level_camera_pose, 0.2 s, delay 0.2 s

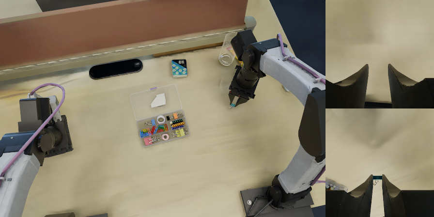R 240 794 355, 2 100 4, 91 0 -42, 14. L -294 759 194, -10 92 38, 97 0 26, 30. Camera 868, 0 92 38, 100 0 0
R560699339502600504591500458014 L426690299490592538597500526030

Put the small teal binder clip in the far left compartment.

R547698337504600505599497490000 L426690299489592538597500526030
